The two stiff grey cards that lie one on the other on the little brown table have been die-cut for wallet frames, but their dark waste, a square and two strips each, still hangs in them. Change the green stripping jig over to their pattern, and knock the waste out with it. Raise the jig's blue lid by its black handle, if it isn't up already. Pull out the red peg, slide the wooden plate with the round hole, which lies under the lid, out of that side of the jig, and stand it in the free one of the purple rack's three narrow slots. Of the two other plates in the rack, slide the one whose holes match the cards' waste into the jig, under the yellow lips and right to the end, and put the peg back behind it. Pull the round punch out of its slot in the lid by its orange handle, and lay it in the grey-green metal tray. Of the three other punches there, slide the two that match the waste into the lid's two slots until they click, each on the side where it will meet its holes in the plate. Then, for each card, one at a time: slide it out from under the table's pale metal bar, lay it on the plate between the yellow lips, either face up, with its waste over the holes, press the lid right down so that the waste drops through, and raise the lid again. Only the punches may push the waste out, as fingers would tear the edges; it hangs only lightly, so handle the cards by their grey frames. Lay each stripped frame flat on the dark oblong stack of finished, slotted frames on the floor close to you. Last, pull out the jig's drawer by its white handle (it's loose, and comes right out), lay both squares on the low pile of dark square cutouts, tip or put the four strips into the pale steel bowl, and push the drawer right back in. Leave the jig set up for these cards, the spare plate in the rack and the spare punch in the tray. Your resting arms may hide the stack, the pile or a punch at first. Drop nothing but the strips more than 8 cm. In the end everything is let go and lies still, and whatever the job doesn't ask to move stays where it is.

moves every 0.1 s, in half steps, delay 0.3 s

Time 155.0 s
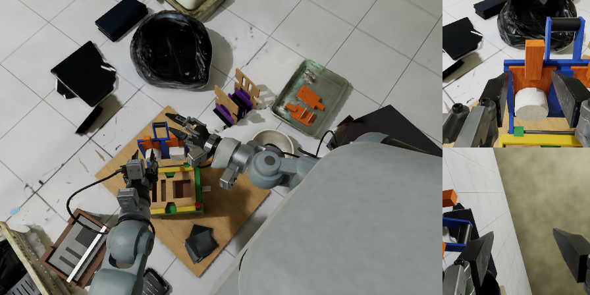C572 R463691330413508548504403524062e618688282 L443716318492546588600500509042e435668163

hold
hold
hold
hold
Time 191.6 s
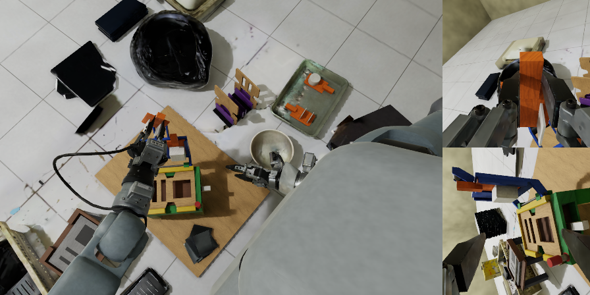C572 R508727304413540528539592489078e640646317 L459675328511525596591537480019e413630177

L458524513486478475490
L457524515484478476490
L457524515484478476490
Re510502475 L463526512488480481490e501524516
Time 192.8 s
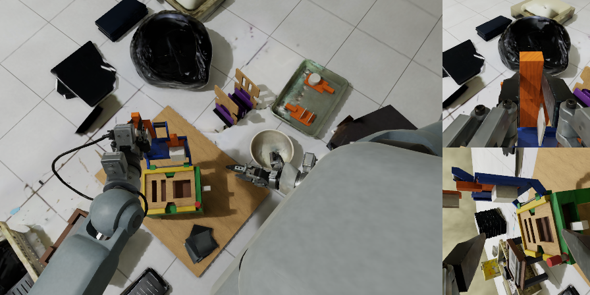C572 R507727303413540527539592489078e643646309 L443690331492546589600500508019e413637183

L500518497
Re507502481 L499514499
Re507502481 L499510499
L500504500
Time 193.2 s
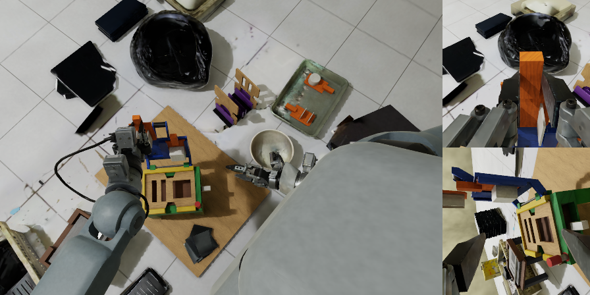C572 R508727304413540528539592489078e645646306 L443693331493546589600500508019e414638183

hold
hold
hold
hold
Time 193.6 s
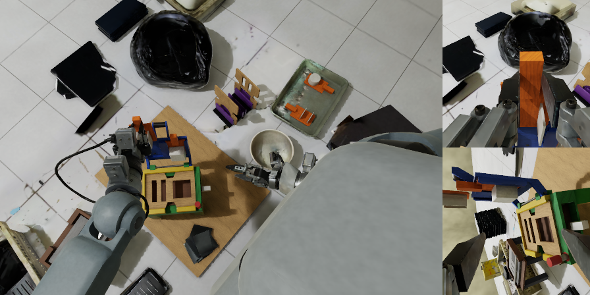C572 R508727304413540528539592489078e645646304 L443694331493546588600500508019e414638183

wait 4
L501506499
L504510499501500499490
L506514497
L503516497
L500516497
L500516497
L500516497
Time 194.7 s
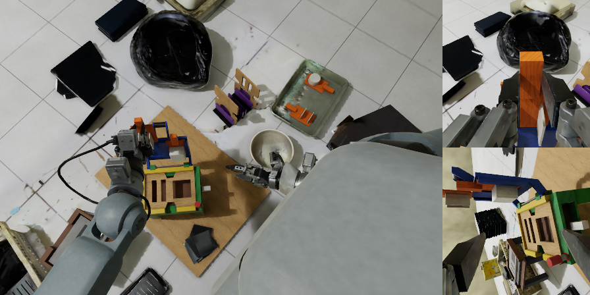C572 R508727304413540528539592489078e645646304 L443696331493546589600499508019e414639183

L500514497
L500510497
L500506497
hold
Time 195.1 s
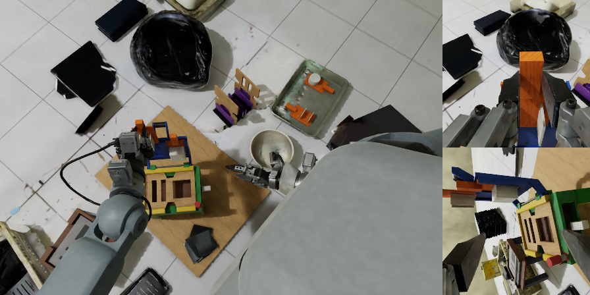C572 R508727304413540528539592489078e645646304 L443699330493545589600499508019e414640183

hold
L500526494
L500552492
L499566487
L501560489
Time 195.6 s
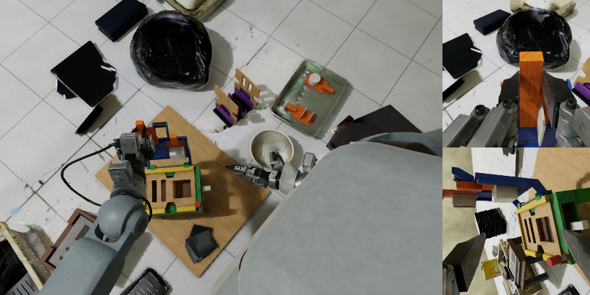C572 R508727304413540528539592489078e645646304 L443700330493545589600499508019e414641183

L499538493
L500532494e507520496
L499530496e509522495
L499528496
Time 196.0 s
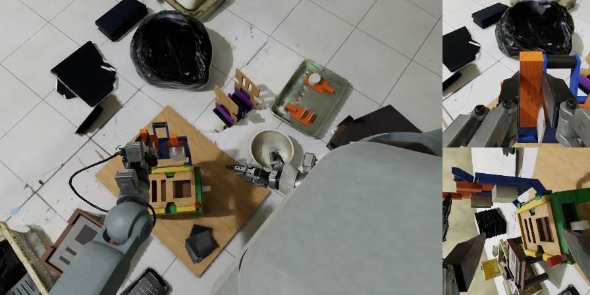C572 R508727304413540528539592489078e645646304 L443712328493546589600499508020e416645183

L497520497
L499514499
L499512499
L500514497
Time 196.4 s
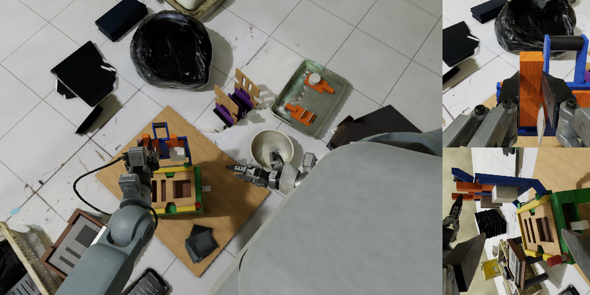C572 R508727304413540528539592489078e645646304 L444717327493546589600499508020e417648182

L500518497
L500518497
L499506499
L500500500
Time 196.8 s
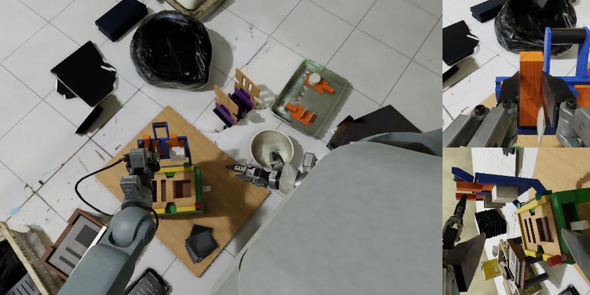C572 R508727304413540528539592489078e645646304 L444720326493546589600499508020e417649183

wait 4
L499500499500500500524
L499500499500500500524
L499500499500500500519
L500498500500500500505
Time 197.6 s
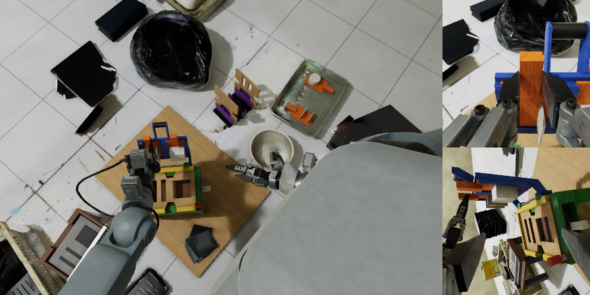C572 R508727304413540528539592489078e645646304 L444720326493546589600499508022e417649183

hold
hold
hold
hold
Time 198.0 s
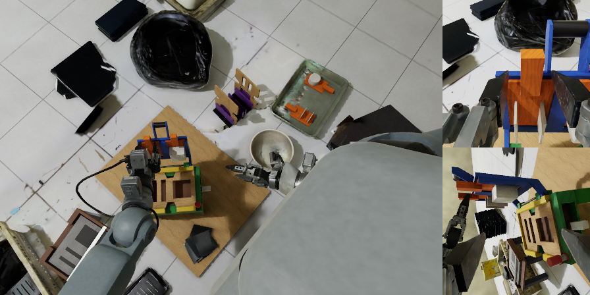C572 R508727304413540528539592489078e645646304 L444720326493546589600499508042e417648181

L501484475
L503472449
L500480446499502501495
L498492456496506501495
L484512452488510505500
L470524446485512508500
L466526450485512508500
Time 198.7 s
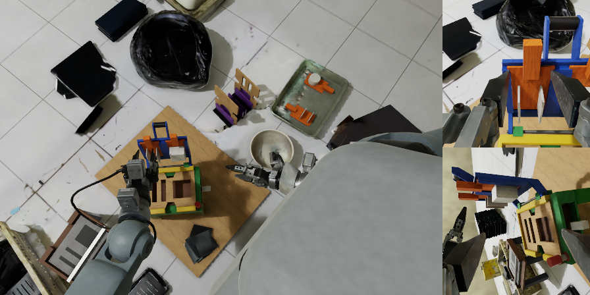C572 R508727304413540528539592489078e645646304 L443717316494547588600500506038e418644173

L462530451483512508489
L457530450483512508489e510484467
L453530448484512509493e512486465
L466520468490506507500
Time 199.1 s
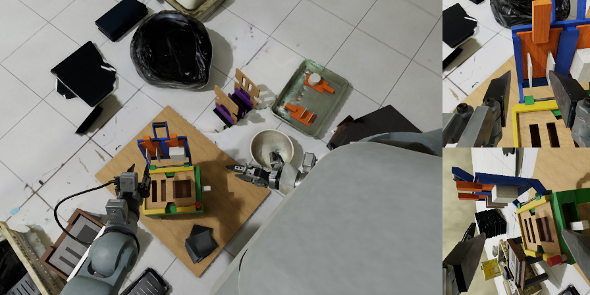C572 R508727304413540528539592489078e645646304 L438722305501557582600505496034e419638165

L465518470490506507500
L460524461484510509500
L445532450481508512500
L466518471490506507500
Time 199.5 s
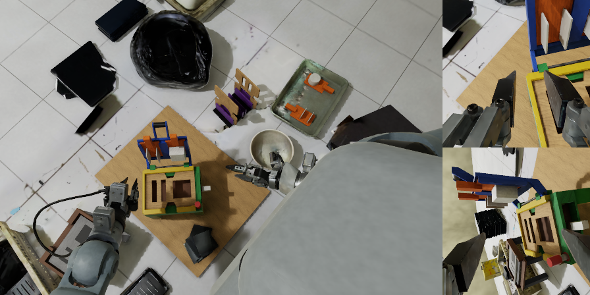C572 R508727304413540528539592489078e645646304 L432727297504565576599509487027e420635161

L462520470488506508490
L453526462482508510490
L440528457481508512493
L460518474490506507500e503502495
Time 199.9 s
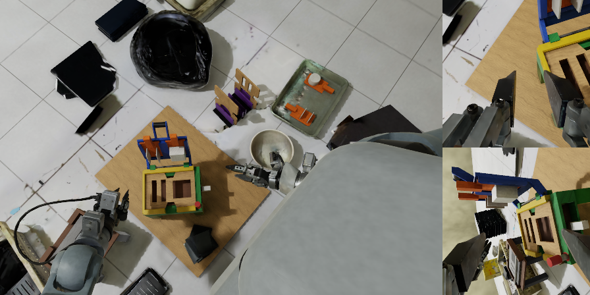C572 R508727304413540528539592489078e645646304 L424733289504573568597513480024e420632159

L459520472488504508500e503506497
L451526466484504512500
L441526464482506513500
L462516478491504508500
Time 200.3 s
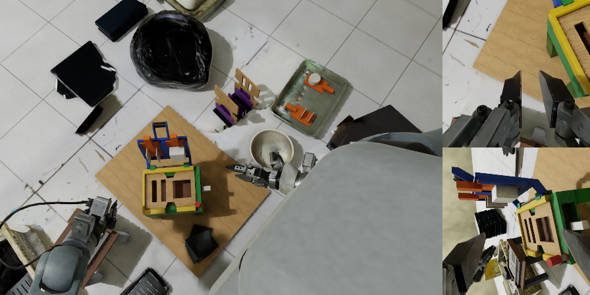C572 R508727304413540528539592489078e645646304 L415738282502581559595517473017e420631159

L457518476490502509492
L448524469484504512492
L438526467482504513495
L459516481490504509500
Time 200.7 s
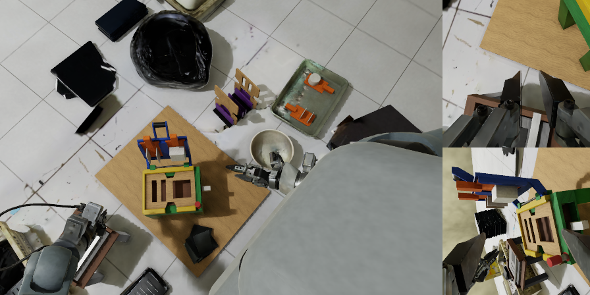C572 R508727304413540528539592489078e645646304 L406742275498586551592521468015e420631160

L459518478488502508500
L446524473484502512500
L435526470484502515500
L459516481490502509500
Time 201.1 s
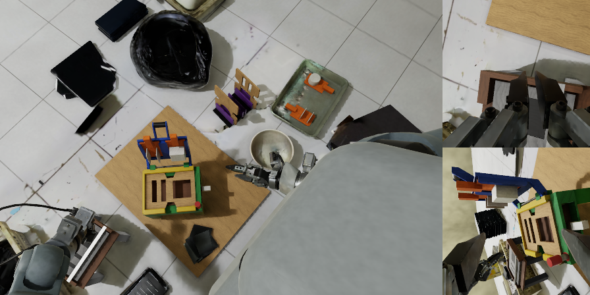C572 R508727304413540528539592489078e645646304 L396746270492590542590525463009e418630163

L457516479490502509491
L445522477487502512491
L438524473485500513500
L456516481488500511500
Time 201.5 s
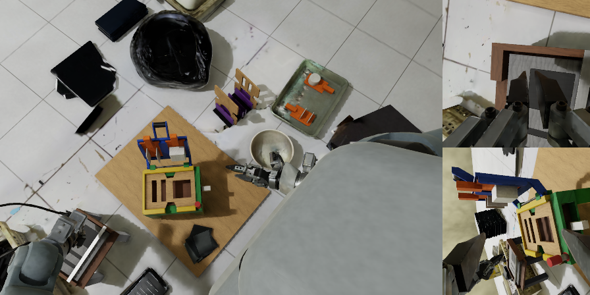C572 R508727304413540528539592489078e645646304 L386750265485593534587529459003e417631166

L464514484491500508500
L465514488491500508500
L467512487491500508500
L475510490494500505500
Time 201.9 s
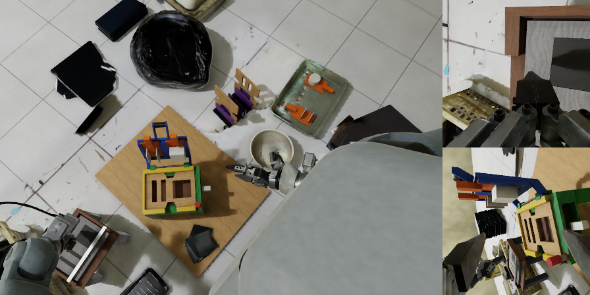C572 R508727304413540528539592489078e645646304 L376754261478594526584532456000e415631170

L478508490496500504500
L482506492496500504500
L486506494
L486506496497500503500
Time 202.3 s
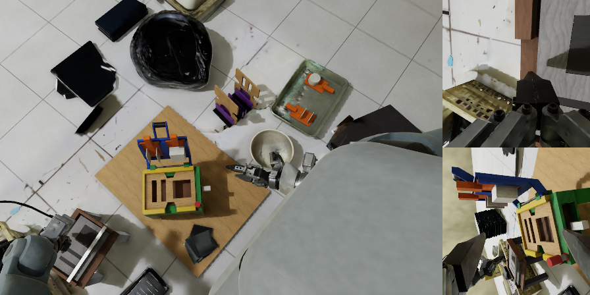C572 R508727304413540528539592489078e645646304 L370756258474594521583533455000e415632173

L485506495496500504500
L488506495496502504500
L490504495
L496502498
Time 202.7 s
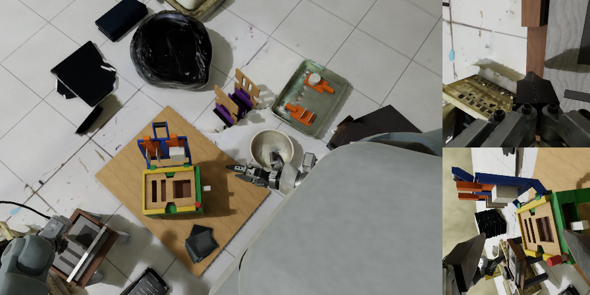C572 R508727304413540528539592489078e645646304 L367757257471594519582534454000e414632174

hold
hold
hold
hold
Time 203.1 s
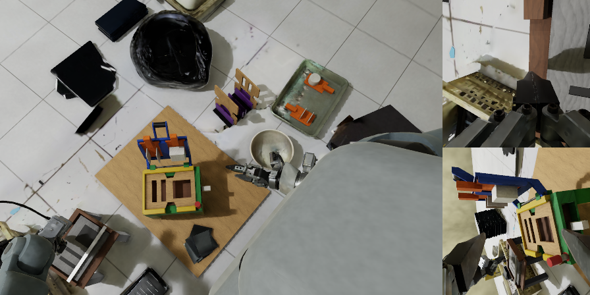C572 R508727304413540528539592489078e645646304 L366757257471594518581534453000e414633175

hold
L503512500
L504524502
L507530499
L506528497
L513516491
L523506487
L529502485
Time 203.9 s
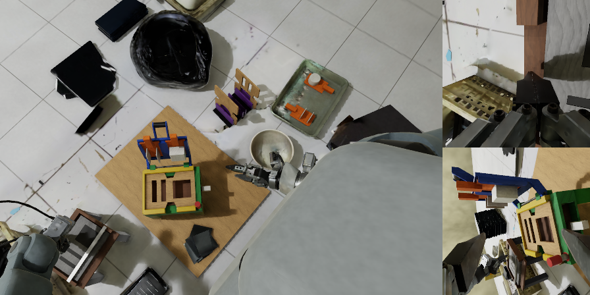C572 R508727304413540528539592489078e645646304 L367762257471594518581535453000e414634176

L532502482
L534504481
L534504481
L535504482
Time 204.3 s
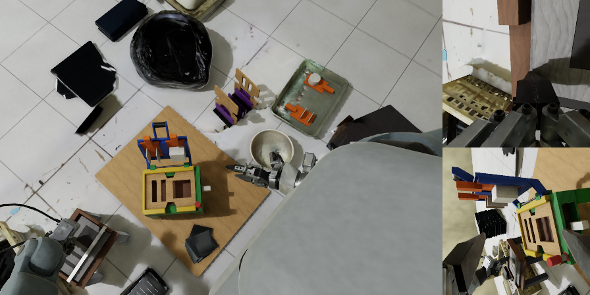C572 R508727304413540528539592489078e645646304 L371762255470594518581535453000e415634174

L535504482
L534504481e502490490
L532504482e500488492
L516478488500500503514
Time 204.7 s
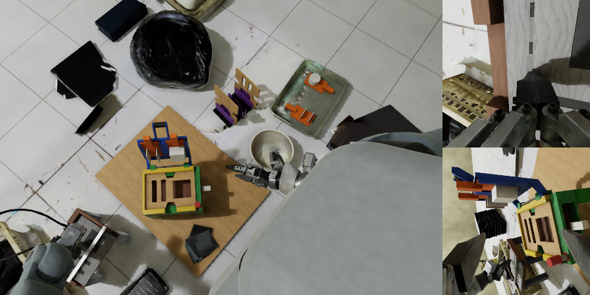C572 R508727304413540528539592489078e645646304 L377762251470594518581535453000e416633170

L504454499504500507506
L508454500511502515500
L522470494513504518500
L545486478516506521506
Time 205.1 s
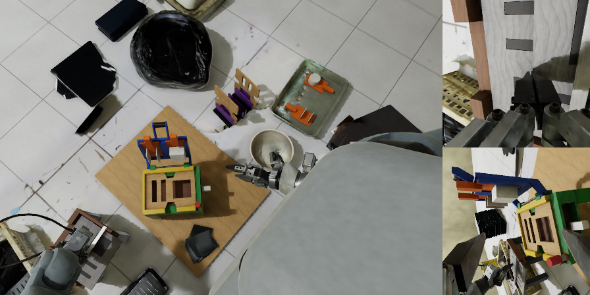C572 R508727304413540528539592489078e645646304 L380758249468593519580537453007e417631166

L557492473520508525507
L568498465518508526505
L568500465518508526500
L566502465518510526500
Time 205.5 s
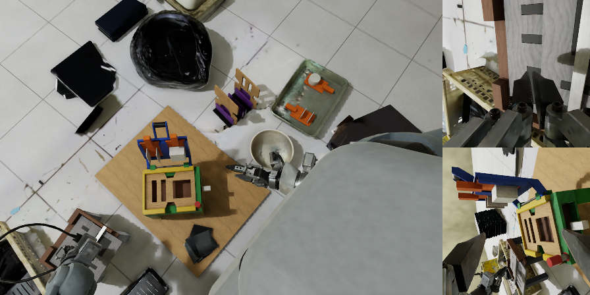C572 R508727304413540528539592489078e645646304 L384752246452582532569558457008e421630156

L563504462518508526500
L559510464520508525507
L558514466520508525507
L549518464518508526505
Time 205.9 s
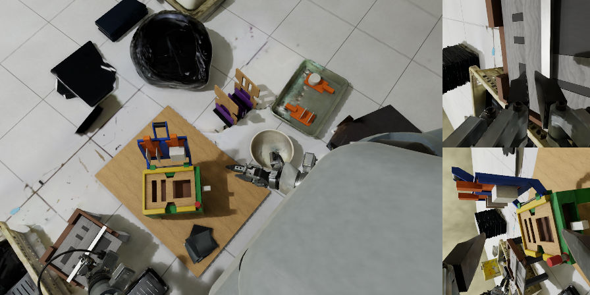C572 R508727304413540528539592489078e645646304 L395749241437562547551578464009e426635151

L547524466518508526500
L540528467518508526509
L537530469520508525509
L518520478512504516506
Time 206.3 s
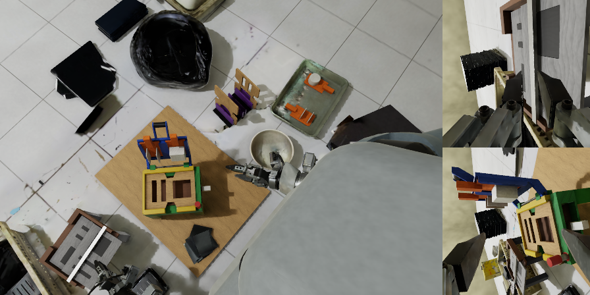C572 R508727304413540528539592489078e645646304 L405750236430539560531592476015e428645152

L511524482509504516500e536552495
L509516489516504521500e547564495
L508524482512502516500
L498520489508502512500
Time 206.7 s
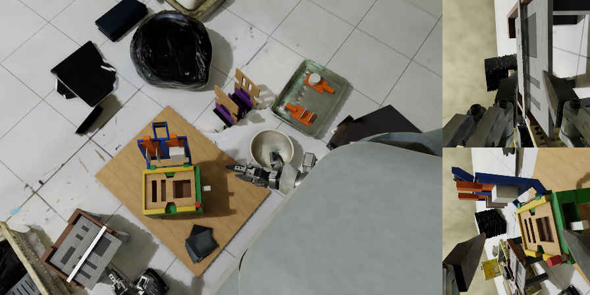C572 R508727304413540528539592489078e645646304 L411753234429521568516598487024e433659156

L492516497507502510500e533532495
L494514500508502509500e537532488
L491516492507498507500
L490514495505500509500
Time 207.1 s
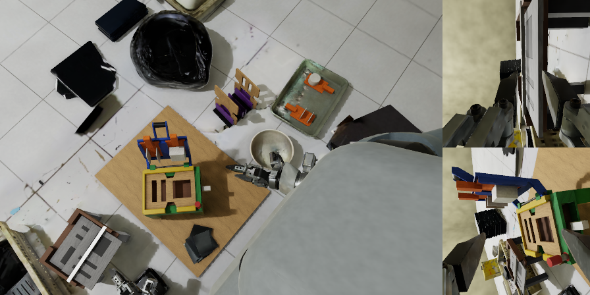C572 R508727304413540528539592489078e645646304 L413757233430509571507600495024e440668156

L493512498505500509500
L493510495503500506500e532520490
L495504494
L493500493
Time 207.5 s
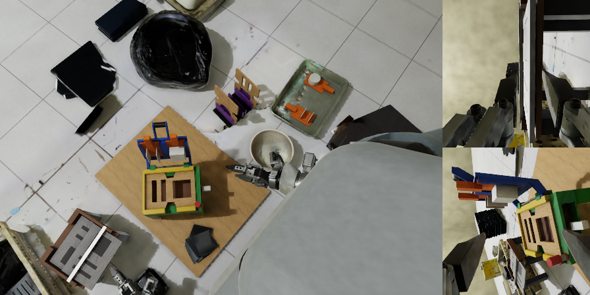C572 R508727304413540528539592489078e645646304 L412760233430502572502600499024e445674156

L497500497
hold
hold
hold
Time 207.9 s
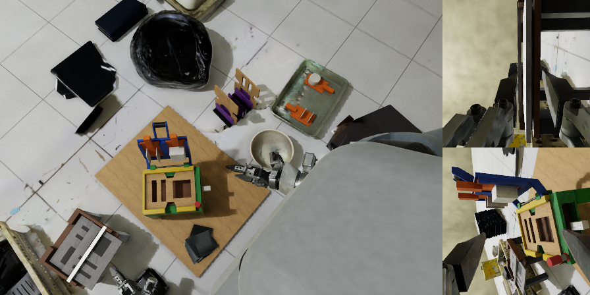C572 R508727304413540528539592489078e645646304 L411761232430501571501600500024e448676155

hold
L490498509
L482498516
L479496519503498500500e513506494
L485498516e521508487
L490500504
L491498502
L491498508
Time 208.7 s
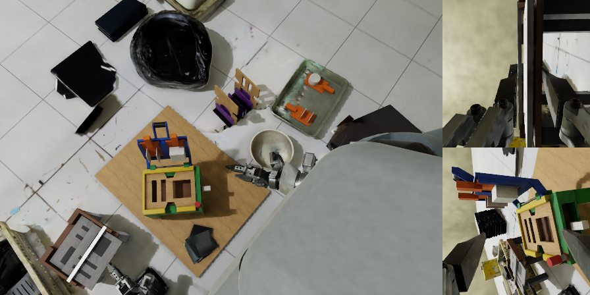C572 R508727304413540528539592489078e645646304 L408761236430501571501600500024e449676155

L488498511e516506491
L487498512e520508490
L489498502
L496498501501498501476
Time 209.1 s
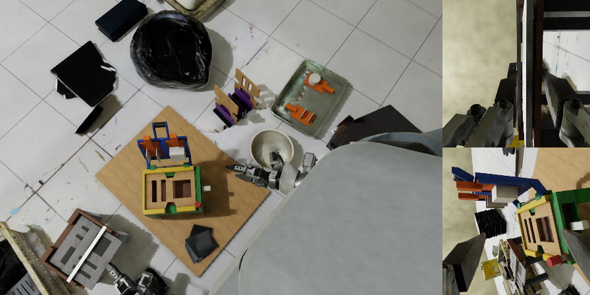C572 R508727304413540528539592489078e645646304 L407761237430501572501600500024e450677154

L499500501501500501476
L500500500500500500487
Le510502491
Le512502492
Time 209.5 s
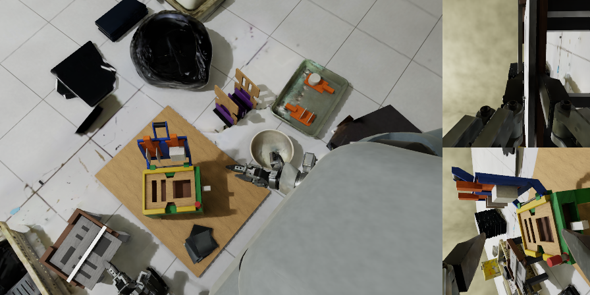C572 R508727304413540528539592489078e645646304 L406761238429500571501600501006e453677152

L499500496500498500496
hold
hold
L526500487
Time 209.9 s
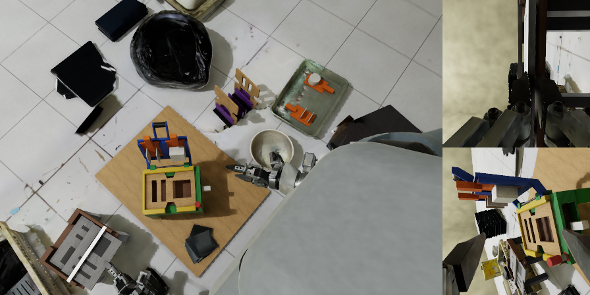C572 R508727304413540528539592489078e645646304 L405761237429500571501600501006e454677151

L553498472
L548500476
L542500475e535500474
L545498473e543500467
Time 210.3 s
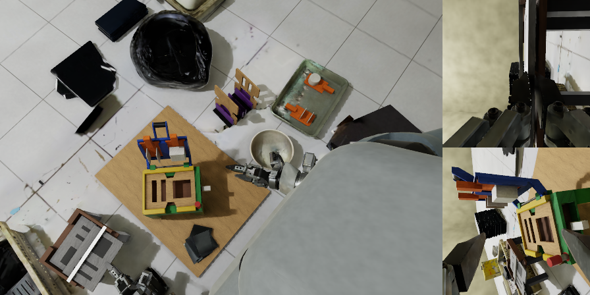C572 R508727304413540528539592489078e645646304 L410760235429500570500600501006e456678150

L541490471500502500495
L529472485500506500495
L525444489501510501495
L536426492503516500495e490438447
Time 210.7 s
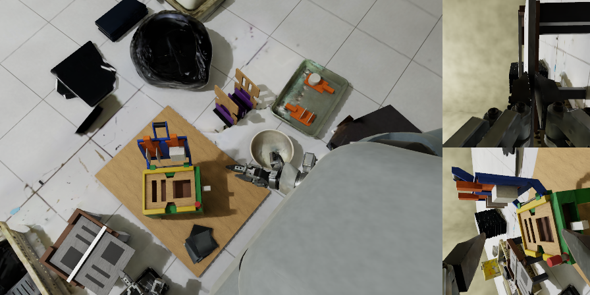C572 R508727304413540528539592489078e645646304 L420760230430500571501600500006e460675144

L535438503501518499495e498446453
L522454510500514500495
L521470532501518501495
L524482548500524500495
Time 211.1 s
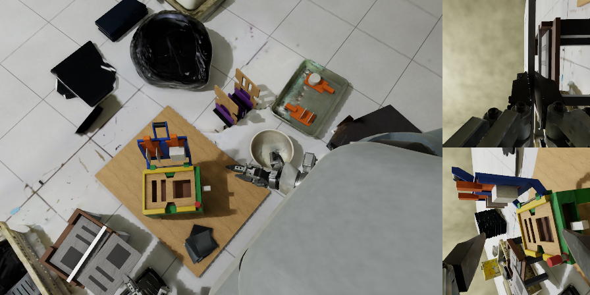C572 R508727304413540528539592489078e645646304 L426749229438500578501600500006e458668138

L525490561499526501495
L523494568500528503495e491502508
L521496559501524501495e498506507
L511496554500522503495
